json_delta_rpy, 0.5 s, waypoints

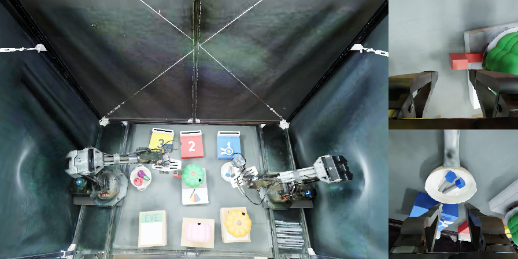R 71 -230 107, 44 24 -87, -49 87 0, 34. L 72 116 103, -2 -20 -98, -6 -98 20, 40. Camera -227 4 1244, 44 0 -90, 1 -100 1

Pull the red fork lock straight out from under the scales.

{"right": {"position": {"x": -0.1, "y": -0.2, "z": -0.2}}, "left": {"position": {"x": -3.1, "y": -13.7, "z": -2.9}, "rotation": {"roll": -1.8, "pitch": -0.1, "yaw": -1.0}}}
